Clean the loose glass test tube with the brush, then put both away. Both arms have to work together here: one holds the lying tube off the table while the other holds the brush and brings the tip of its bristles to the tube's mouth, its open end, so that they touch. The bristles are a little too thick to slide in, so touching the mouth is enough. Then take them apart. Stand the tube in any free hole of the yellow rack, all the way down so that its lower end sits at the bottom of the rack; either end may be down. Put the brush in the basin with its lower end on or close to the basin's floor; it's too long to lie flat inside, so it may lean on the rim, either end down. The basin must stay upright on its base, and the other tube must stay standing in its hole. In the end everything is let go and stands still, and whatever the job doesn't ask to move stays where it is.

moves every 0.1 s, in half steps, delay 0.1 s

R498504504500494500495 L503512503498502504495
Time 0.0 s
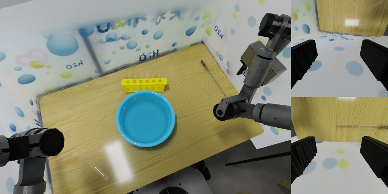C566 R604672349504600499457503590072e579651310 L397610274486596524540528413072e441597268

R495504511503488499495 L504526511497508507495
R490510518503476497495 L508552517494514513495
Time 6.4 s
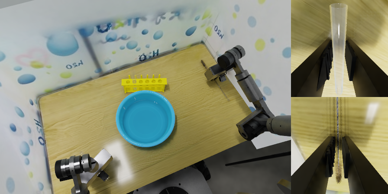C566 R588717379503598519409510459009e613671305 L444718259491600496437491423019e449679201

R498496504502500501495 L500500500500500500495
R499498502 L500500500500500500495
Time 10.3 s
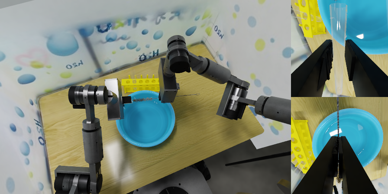C566 R513675329495599490505490401002e575636322 L468681327503595532511532406019e454652248

R494498499
R496500500e507484518
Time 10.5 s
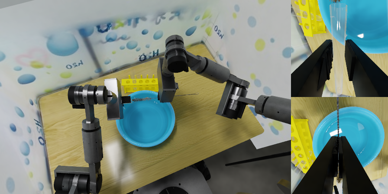C566 R512675329495599490505490401002e574635322 L468681327503595532511532406019e454652248

Re510482522
R501498503
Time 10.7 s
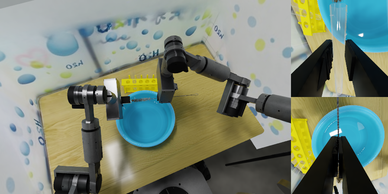C566 R511675329495599490505490401002e575634323 L467682327502595532511532406019e453653248

hold
hold
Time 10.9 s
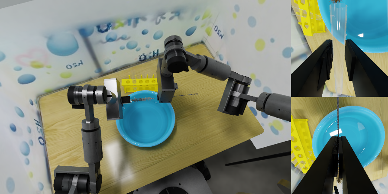C566 R512675329495599490505490401002e575634324 L467681327502595532511532406019e453653248

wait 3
R508500501
R516498503
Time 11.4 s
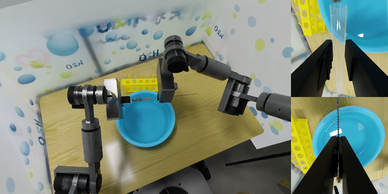C566 R512675329495599490505490401002e576634324 L467681327502595532511532406019e453653248

R520504498502496496500 L502494505502498496500
R520512494504494495500 L501488507503498493500e471498507
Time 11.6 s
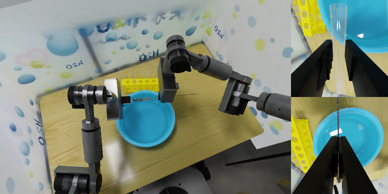C566 R513674329495599491506491401002e576634325 L468681327503595532511532406019e453652248

R505530485511486490500e498496504 L502474516507496479500e461498509
R489548476515480485500e482488497 L497462527511492470500
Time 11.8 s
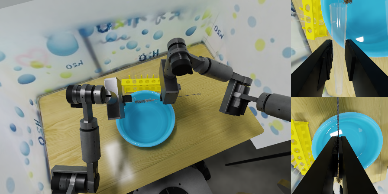C566 R515676328498600493509493401002e577635325 L470679328509594534514533407019e451652248

R469562471521474481500 L501452533512490462500
R451572463525468478500 L504444537513490455500
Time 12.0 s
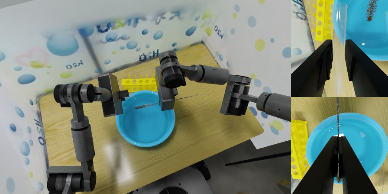C566 R513682325505600500517499402002e574634323 L470674331519590539521535409019e449652249

R456568466521474483500 L501448533512490457500
R466562472514482487500 L501458529511490464500e477504497
